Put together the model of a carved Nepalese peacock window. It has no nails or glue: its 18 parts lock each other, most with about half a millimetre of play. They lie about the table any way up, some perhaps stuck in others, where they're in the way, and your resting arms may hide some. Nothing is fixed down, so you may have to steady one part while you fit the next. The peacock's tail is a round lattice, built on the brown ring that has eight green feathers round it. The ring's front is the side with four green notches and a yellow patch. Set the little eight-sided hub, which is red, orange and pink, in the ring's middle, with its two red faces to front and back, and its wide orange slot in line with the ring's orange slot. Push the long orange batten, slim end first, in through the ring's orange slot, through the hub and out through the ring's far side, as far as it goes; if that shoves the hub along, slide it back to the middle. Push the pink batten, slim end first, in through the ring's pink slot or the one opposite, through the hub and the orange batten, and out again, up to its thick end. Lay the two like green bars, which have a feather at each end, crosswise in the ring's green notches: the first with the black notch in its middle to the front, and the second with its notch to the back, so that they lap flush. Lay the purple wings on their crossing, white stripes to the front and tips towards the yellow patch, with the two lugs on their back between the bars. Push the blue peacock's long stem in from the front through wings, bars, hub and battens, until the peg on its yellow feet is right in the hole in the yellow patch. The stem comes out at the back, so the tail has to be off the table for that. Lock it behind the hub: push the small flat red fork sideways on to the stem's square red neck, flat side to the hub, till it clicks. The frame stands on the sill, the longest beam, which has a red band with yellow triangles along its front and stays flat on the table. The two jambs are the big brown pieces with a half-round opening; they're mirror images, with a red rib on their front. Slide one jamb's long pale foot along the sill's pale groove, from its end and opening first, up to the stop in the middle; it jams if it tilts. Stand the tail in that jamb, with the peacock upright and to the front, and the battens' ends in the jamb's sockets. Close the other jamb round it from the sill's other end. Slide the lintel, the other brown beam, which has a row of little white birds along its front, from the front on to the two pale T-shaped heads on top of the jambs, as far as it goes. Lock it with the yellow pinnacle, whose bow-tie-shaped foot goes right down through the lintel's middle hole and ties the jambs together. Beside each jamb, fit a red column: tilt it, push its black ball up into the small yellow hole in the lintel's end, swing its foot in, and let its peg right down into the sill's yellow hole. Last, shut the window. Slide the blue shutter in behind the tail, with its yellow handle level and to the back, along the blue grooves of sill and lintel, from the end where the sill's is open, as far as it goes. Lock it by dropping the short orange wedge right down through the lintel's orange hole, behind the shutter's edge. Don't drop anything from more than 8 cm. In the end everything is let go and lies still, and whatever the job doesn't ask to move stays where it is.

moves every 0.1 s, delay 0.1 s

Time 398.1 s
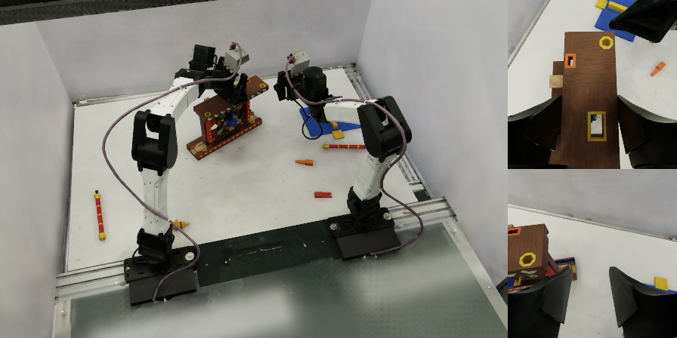C551 R523732527453518586588501548049 L489729513568550554562500421069

L492504508
L494503508
L493503509
L492503509
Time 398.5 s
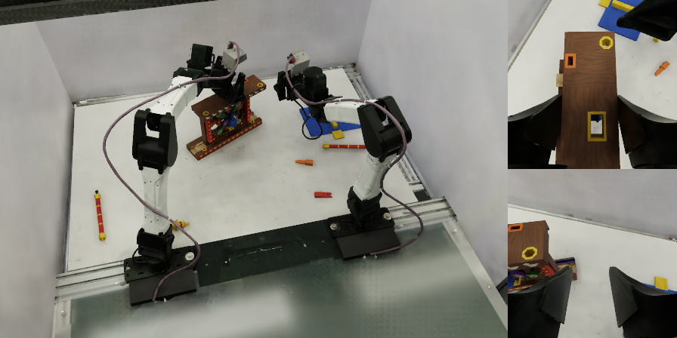C551 R523732527453518586588501548049 L487730515568550554562500422069

L493503508
L494503506
L496502504
L498501503
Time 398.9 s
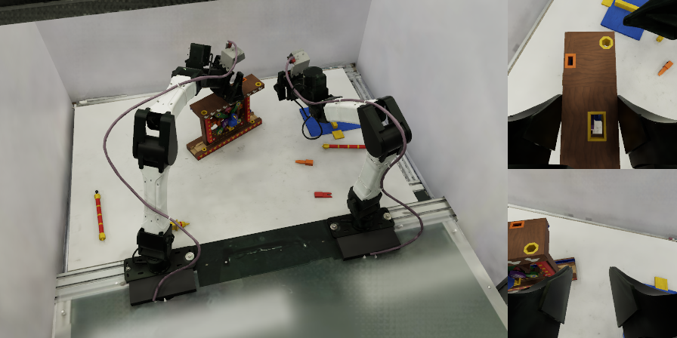C551 R523732527453518586588501548049 L486731516568550554562500422069

L498501503
L498501503
L498501503
L498501502
hold
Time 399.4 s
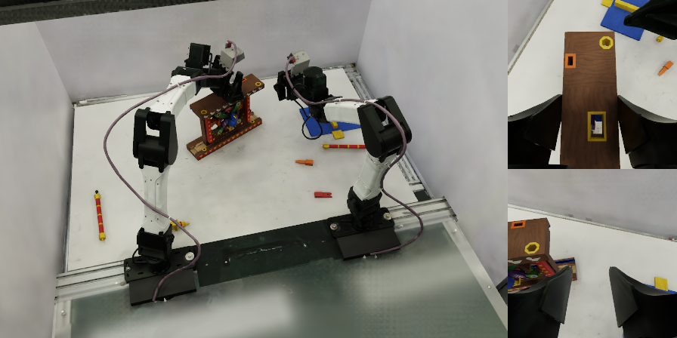C551 R523732527453518586588501548049 L486731517568550553562500421069

hold
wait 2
L498500503
L495500506
L493501509
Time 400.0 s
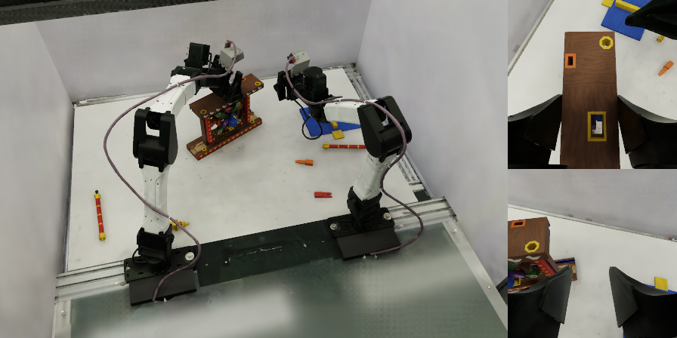C551 R523732527453518586588501548049 L485731517568550553562499421069

L491501509
L491501508
L493501507
L495501505
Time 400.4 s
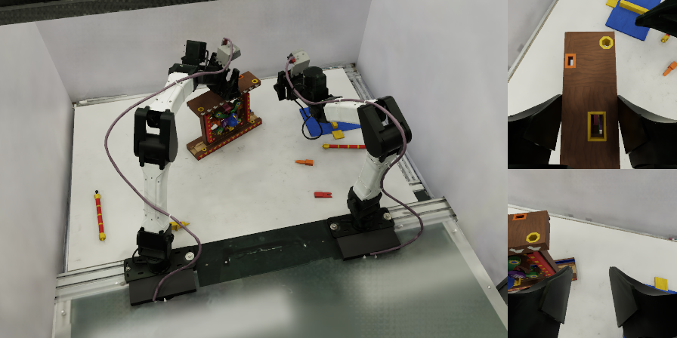C551 R523732527453518586588501548049 L483731520568550554562499422069

L496501505
L496501505
L495501506
L494501507
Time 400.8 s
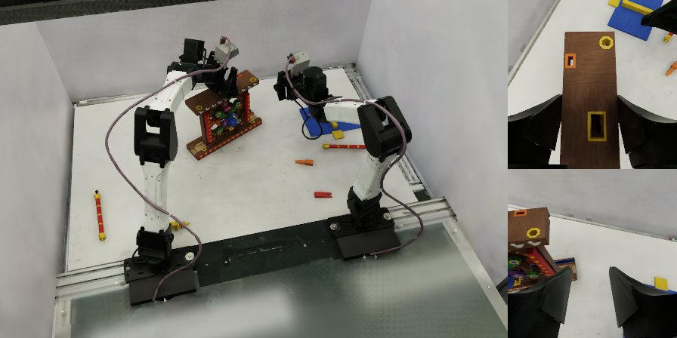C551 R523732527453518586588501548049 L481731522568550553562499422069

L496501505
L498501502
hold
hold
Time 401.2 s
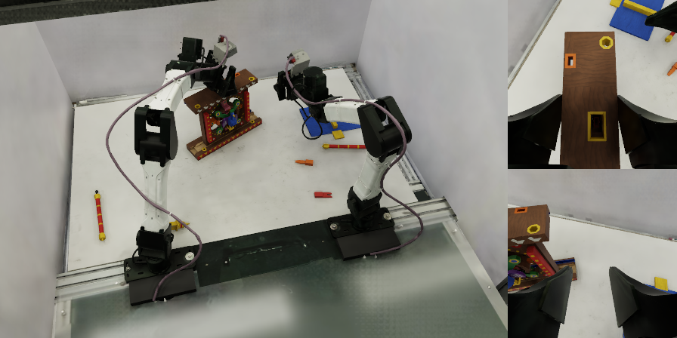C551 R523732527453518586588501548049 L480731523569550553562499421069

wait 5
L499501501501499500517
L499501501501499500517
L499501501501499500517
L499503499
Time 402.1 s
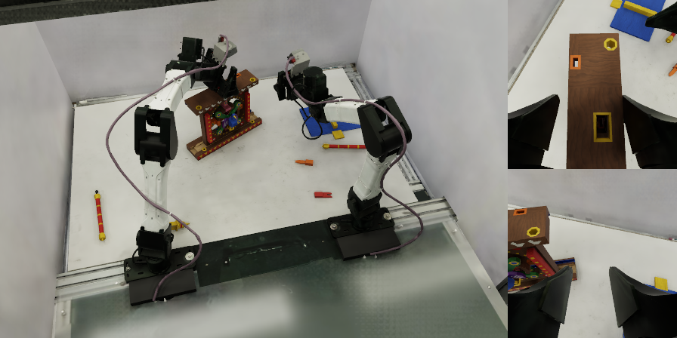C551 R523732527453518586588501548049 L480730524569549554562500421084

L499504498
L499505497
L499502497
L499500498
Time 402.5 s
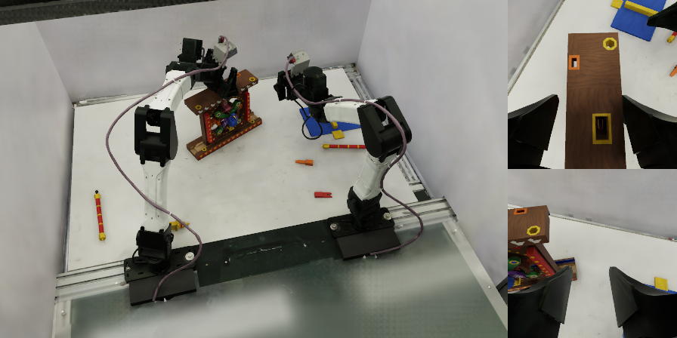C551 R523732527453518586588501548049 L480731524569549554562500421085

L499498498
L499497499
L499497499
L500495499
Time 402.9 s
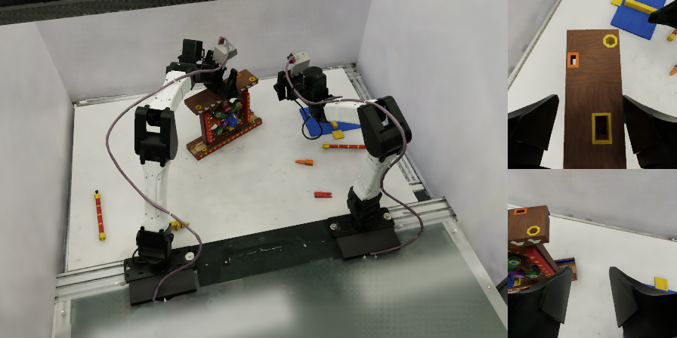C551 R523732527453518586588501548049 L480732524568550553562500421085

L500495499
L500495499
L500496499
L501498499
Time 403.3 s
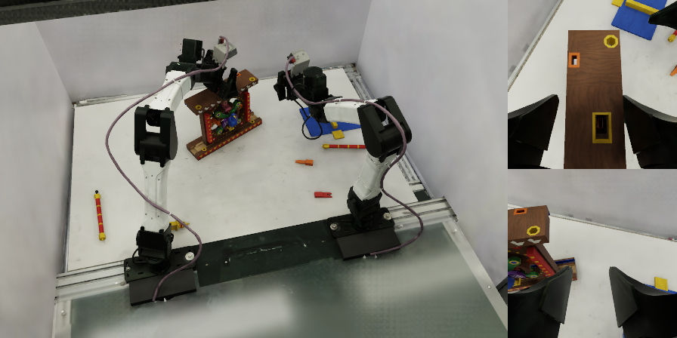C551 R523732527453518586588501548049 L480731524568549554562500422085

hold
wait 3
L496493496
L492486493
L488478489
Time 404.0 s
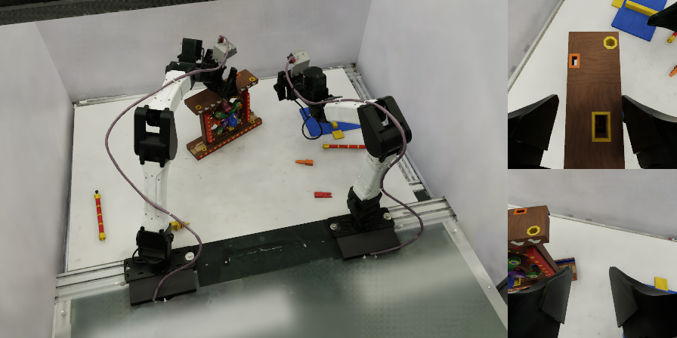C551 R523732527453518586588501548049 L480730523568549554563500422085

L484471486
L483464481
L484460476500501500500
L490464456495502504500
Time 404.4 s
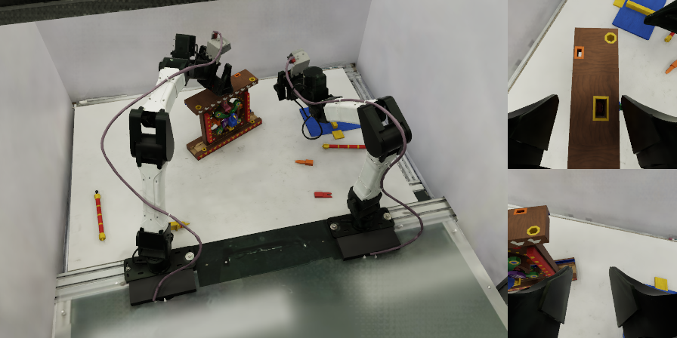C551 R523732527453518586588501548049 L475724520566550556565499424085

L497470437491503507500
L503489422485504512500
L505508415480503516500
L508532415476504519500
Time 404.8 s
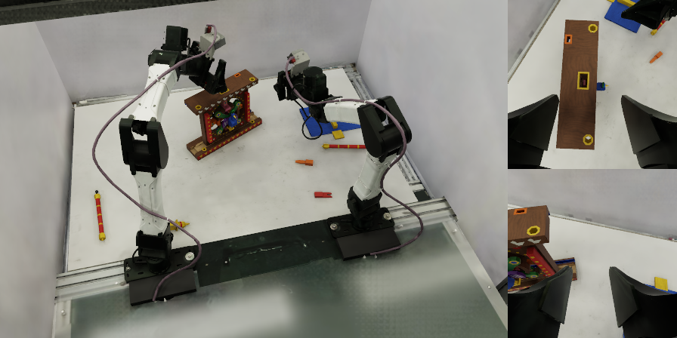C551 R523732527453518586588501548049 L472711501563556554565499424085

L505550420473504522500
L497561424473504525461
L491561424474505527461
L485559422476506529472
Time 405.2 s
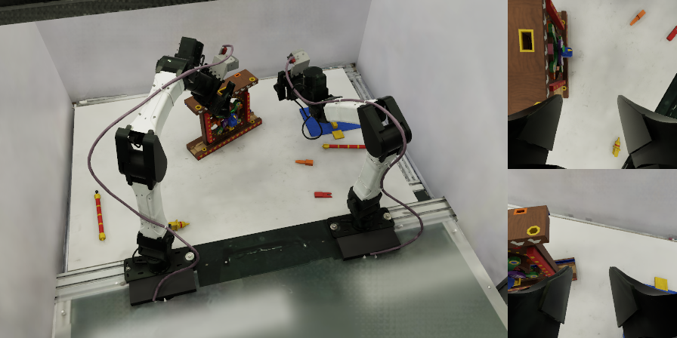C551 R523732527453518586588501548049 L475721481554575538564494423061

L481555423478508529500
L475554425480509531500
L470555428481511532500
L465556431482512533500
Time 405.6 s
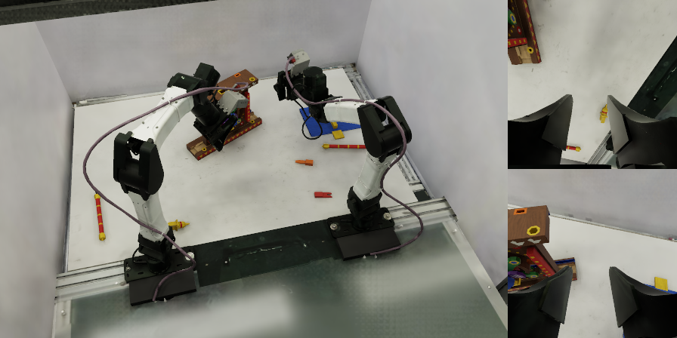C551 R523732527453518586588501548049 L472736458534592519560494420047

L461555433482514534500
L456554437483515534500
L453553440484516534500
L450552446486516532500
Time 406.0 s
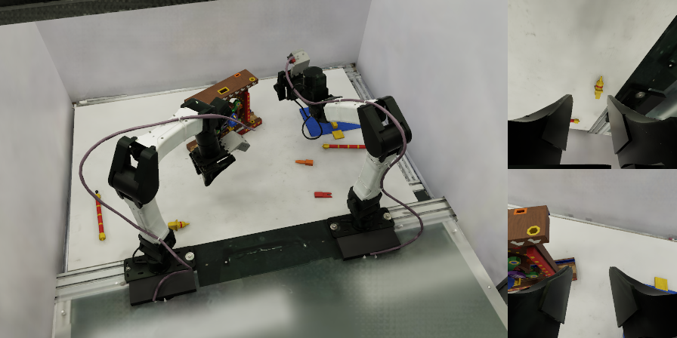C551 R523732527453518586588501548049 L462753438506600501552498414047

L450551451488517530500
L458547465492515523500
L466544476494512518500
L478535490497509511500
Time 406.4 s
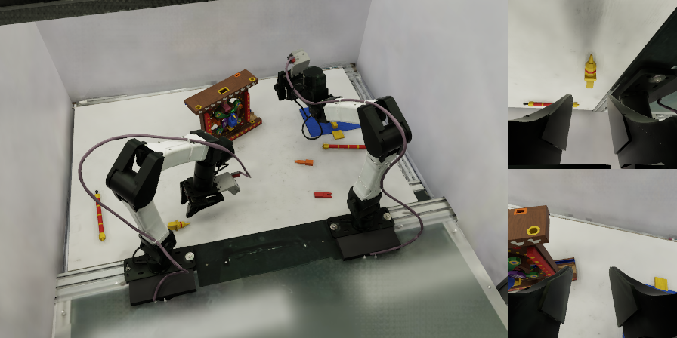C551 R523732527453518586588501548049 L449769423480598490541499409047

L487529497498507507500
L493519500497506505500
L494512498496505505500
L494506496495504506500
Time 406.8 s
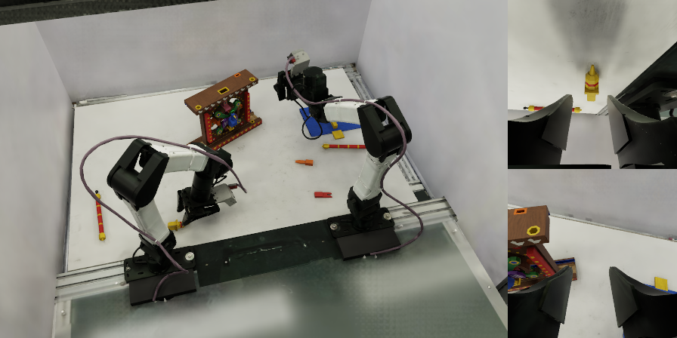C551 R523732527453518586588501548049 L446777423477597493538503408047

L492504493494504506500
L491504491493504507500
L491503490493504507500
L491503491493503506500
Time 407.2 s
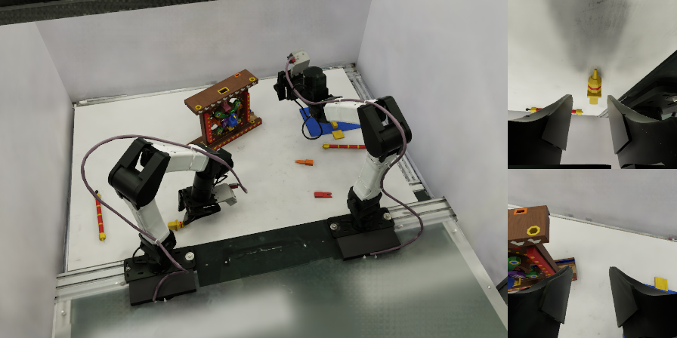C551 R523732527453518586588501548049 L446777423477597494538503407047

L493500492495503504500
L494498494496501503500
L496498495497501502500
L497498497
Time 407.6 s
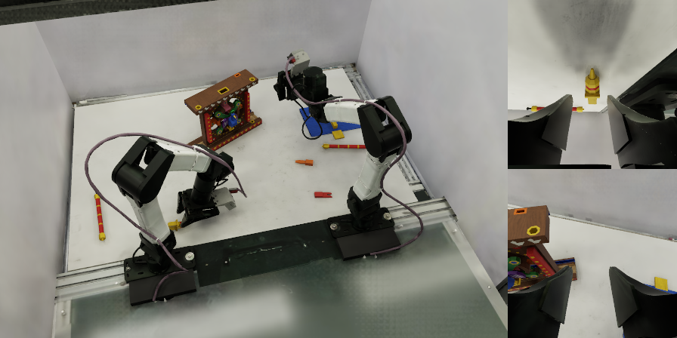C551 R523732527453518586588501548049 L445778421473596490535500406047

L499499498
hold
hold
hold
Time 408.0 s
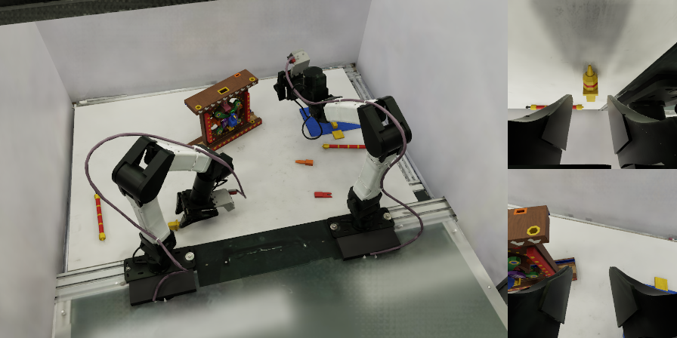C551 R523732527453518586588501548049 L444778421472595489534499406047

hold
L500506500
L499510500
L499513500
L500514502
L502513505503500498500
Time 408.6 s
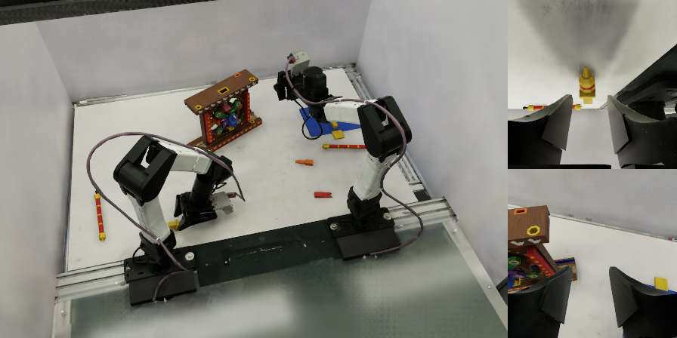C551 R523732527453518586588501548049 L443780419470594487534498406047

L503513506504500497500
L503513506504500497500
L503513506503500497500
L503510506503500498500
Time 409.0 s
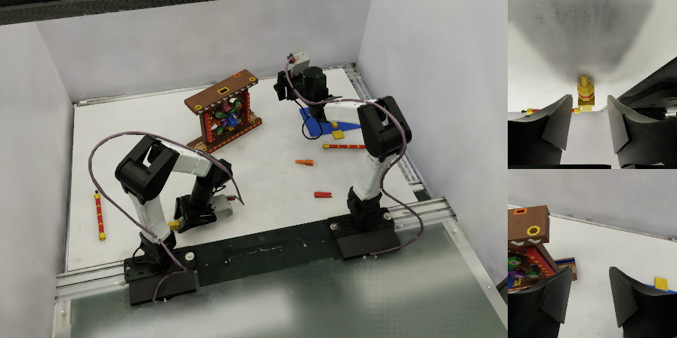C551 R523732527453518586588501548049 L442782419470595487534498406047

L503507507503500498500
L503505506503500498500
L503504506503500498500
L503503505503500498500
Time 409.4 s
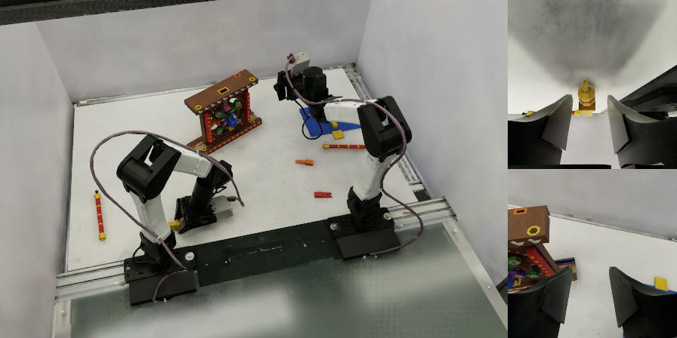C551 R523732527453518586588501548049 L443784419470595487534498406047

L502503505503500498500
L502503505
L502502504
L501500503
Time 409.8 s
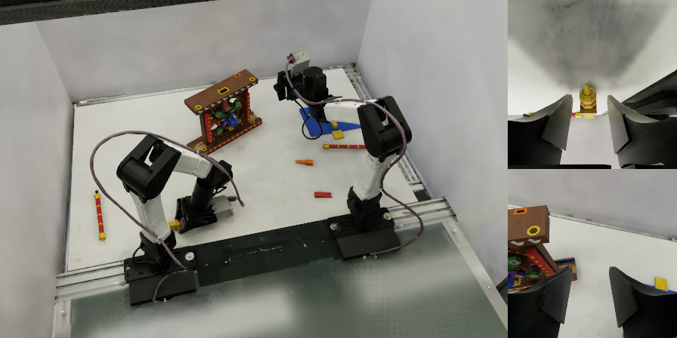C551 R523732527453518586588501548049 L443785420471595489534499406047

L501500501
hold
L500499500500499500460
L499499500500499500460
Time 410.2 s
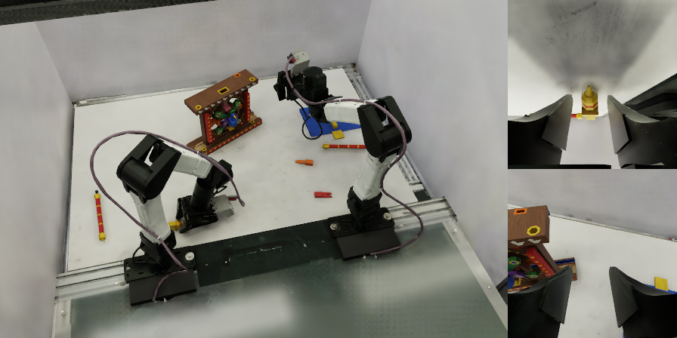C551 R523732527453518586588501548049 L443785420472595490533500406041

L499499500500499500466
L500499500500499500482
L500499500500500500482
L500499500500500500482
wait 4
R491500495500498500500 L500489500
R483500490500496500500 L500478500
R467500480500491500500 L508460507503497495490
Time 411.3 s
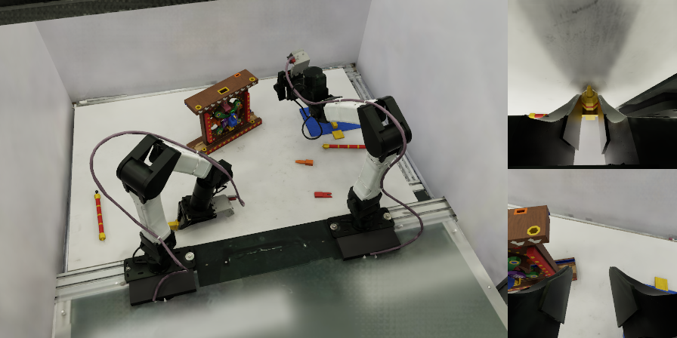C551 R522732526452518586587501549049 L443784420472595490534500406020

R455500472500488500500 L516445516506493491490
R455500469500487500500 L531441530511487481490
R458500470500488500500 L541443537514482473490
R470500477500491500500 L547451543514479468490
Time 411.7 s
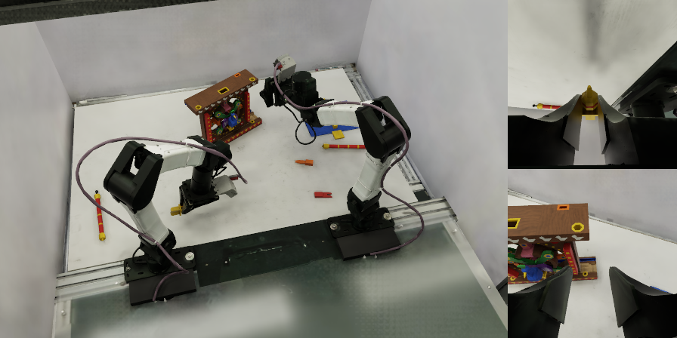C551 R507732517440518578579501561049 L450767430487599502542507409020

R478500483500493500500 L552456549515479464490
R488500490500496500500 L555458557516481463490
R495500495 L557457563518483461490
R498500498 L557453572521486460490
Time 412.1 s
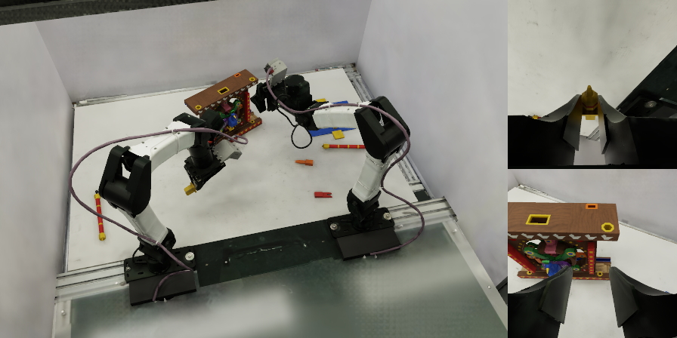C551 R503732513436518575576501565049 L461755443514598516561504421020

R498500499 L556449578523487459490
L551445582524490460490
L549442585525492461490
L544437587526496461490
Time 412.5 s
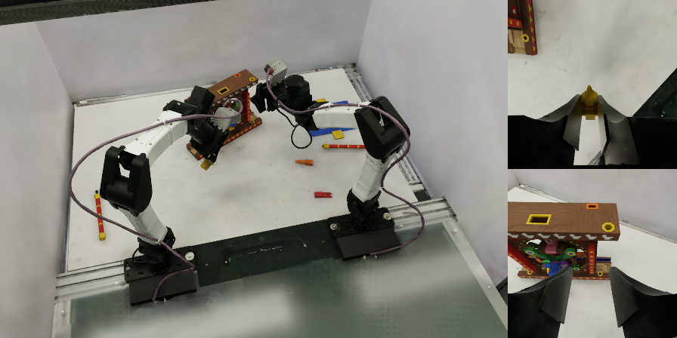C551 R503732513436518575576501565049 L470745460537586535571498430020

L540431588528498462490
L534425587531501462490
L529421586533503463490
L522419584537506465490
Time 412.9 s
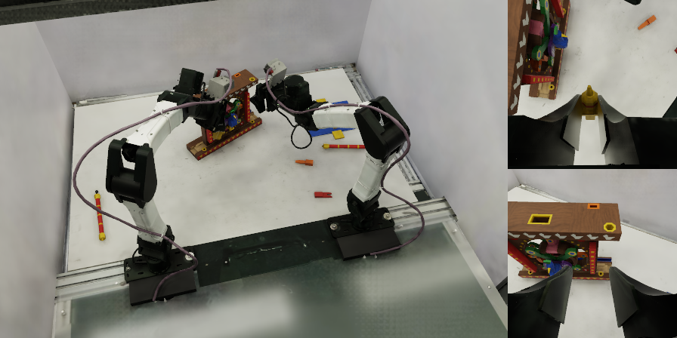C551 R502732513436518575576501565049 L476732482556563554575490434020

L515417583539508466490
L507427575540511471490
L502435566541513475490
L502456547536513481490
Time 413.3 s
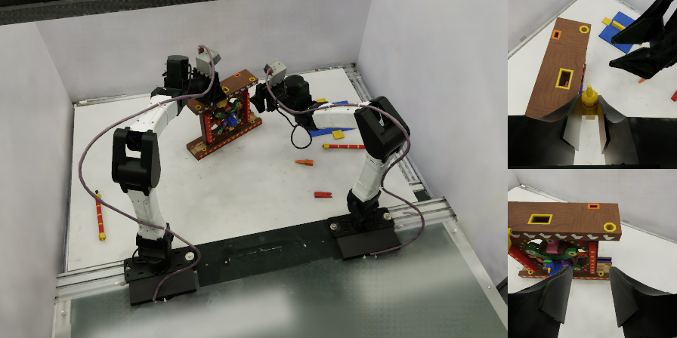C551 R502732513436518575576501565049 L475719507570528566571487431020

L504471533531512487490
L502483521526507492490
L499495514519504496490
L503497506513504497490
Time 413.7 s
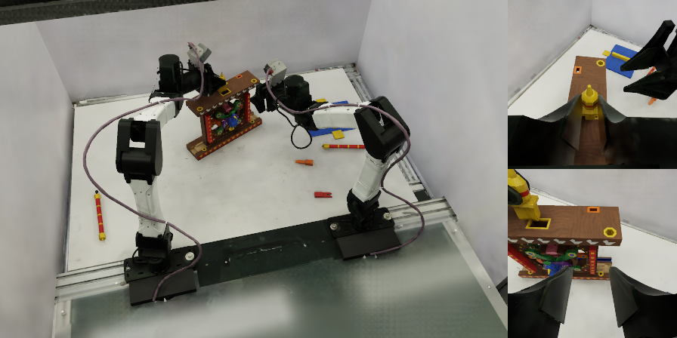C551 R502732513436518575576501565049 L475717514575510565566494425020

L507492503511505498490
L507492502508504498490
L506493501507504498490
L506494501506504498490
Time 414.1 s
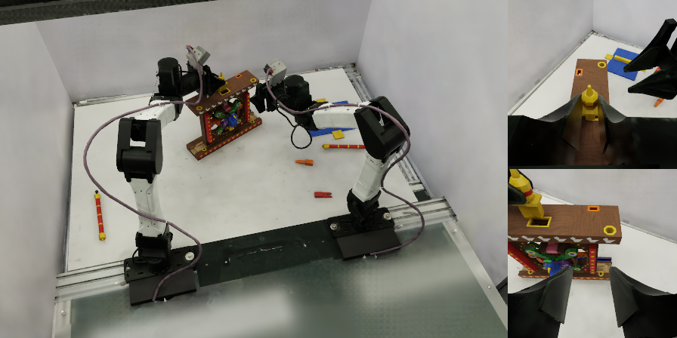C551 R502732513436518575576501565049 L474717515576506565565497424020

L506495501505504498490
L505496501505503498490
L504496501504502499490
L502495500504501499490
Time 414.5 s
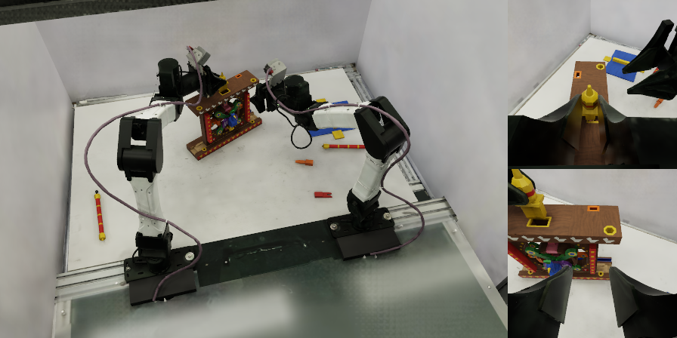C551 R502732513436518575576501565049 L475717515578503563563498422020

L502494500
L501497500
hold
hold
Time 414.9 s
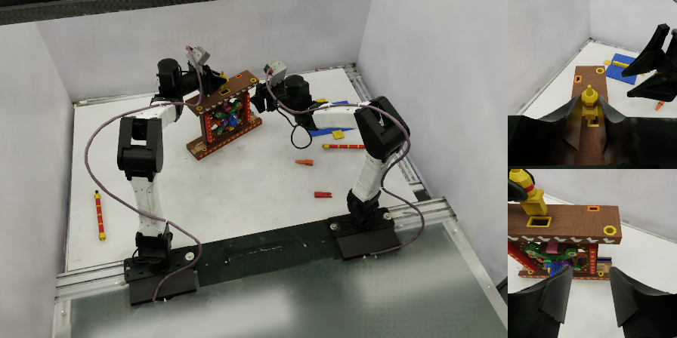C551 R502732513436518575576501565049 L476715516578500562562500422020

L501502500
hold
L501503498
L502504496
L502504495
L502502497
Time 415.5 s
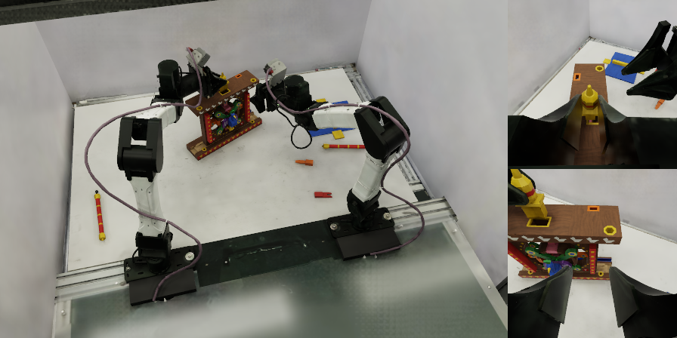C551 R502732513436518575576501565049 L476717515578501562562499422020

L502499498
L501499498
L501497499
L501495499
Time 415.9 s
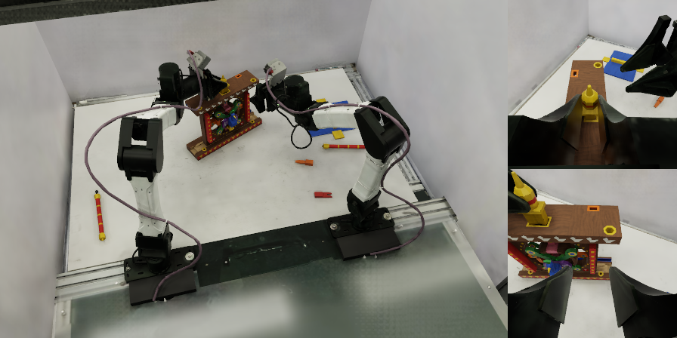C551 R502732513436518575576501565049 L476719514579501562562499421020

L501495500
L501495500
L501495499
L501496499
L501495499
L500496499
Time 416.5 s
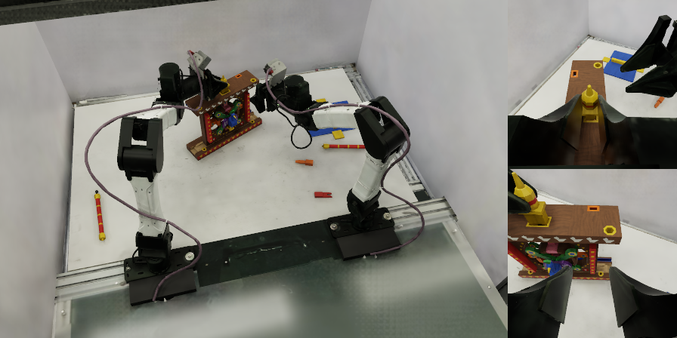C551 R502732513436518575576501565049 L476719514578501562562499422020

L499495499
L499496499
L499496499
L499496499
L500500499
L500505499
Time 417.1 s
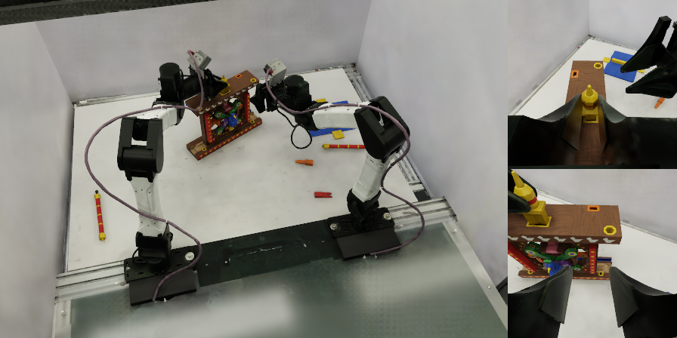C551 R502732513436518575576501565049 L476718514578501562562499422020

L500510500
L501511501
L501511501
L501514501
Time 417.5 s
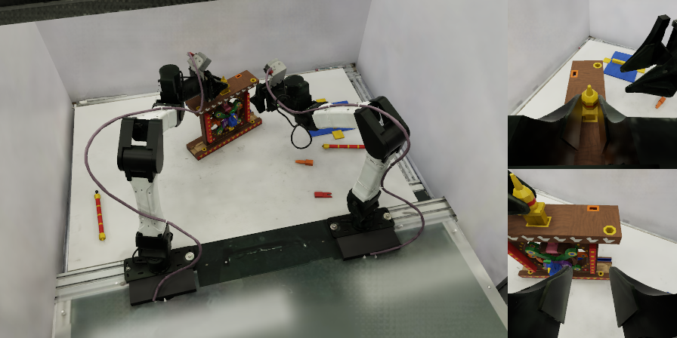C551 R502732513436518575576501565049 L476719514578500563563501422020

L501516501
L501516501
L500517502
L500518503
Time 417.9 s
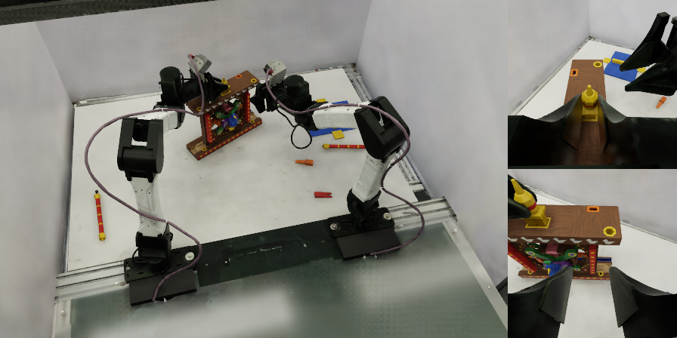C551 R502732513436518575576501565049 L477720513578499563563501422020

L500518503
L500518503
L499518504497500501490
L499518504497500501490
